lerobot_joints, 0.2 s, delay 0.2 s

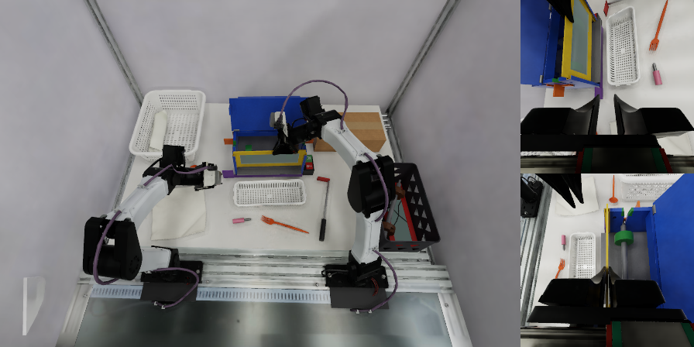R joints 20 116 102 -48 -55 -57, 390 -31 170, -4 86 -51, 100 3 -2, 4. L joints -7 75 45 -26 52 77, 290 160 137, 26 -84 -48, -91 -4 -41, 26. Camera -171 2 960, 51 2 -86, 3 -100 0
{"right_j1.pos": 20.0, "right_j2.pos": 116.4, "right_j3.pos": 101.5, "right_j4.pos": -48.4, "right_j5.pos": -55.1, "right_j6.pos": -57.0, "right_grip.pos": 5, "left_j1.pos": -6.7, "left_j2.pos": 75.1, "left_j3.pos": 45.3, "left_j4.pos": -25.7, "left_j5.pos": 52.4, "left_j6.pos": 76.7, "left_grip.pos": 31}

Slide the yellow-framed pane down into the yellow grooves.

{"right_j1.pos": 19.7, "right_j2.pos": 115.3, "right_j3.pos": 96.2, "right_j4.pos": -42.9, "right_j5.pos": -55.8, "right_j6.pos": -57.0, "right_grip.pos": 0, "left_j1.pos": -6.7, "left_j2.pos": 75.1, "left_j3.pos": 45.3, "left_j4.pos": -25.7, "left_j5.pos": 52.4, "left_j6.pos": 76.7, "left_grip.pos": 30}
